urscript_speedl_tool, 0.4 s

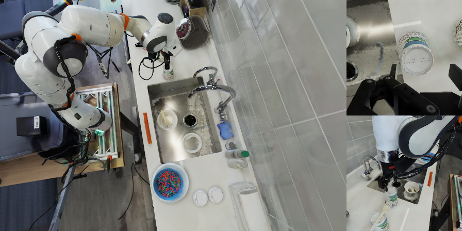R -38 913 575, -2 100 -2, -3 2 100, 81. Camera 1244, 0 97 25, 100 0 0

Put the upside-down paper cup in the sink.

speedl(in_tool([-0.001, -0.001, 0.080, -0.01, 0.01, 0.00]), a=5)
rq_move(14)
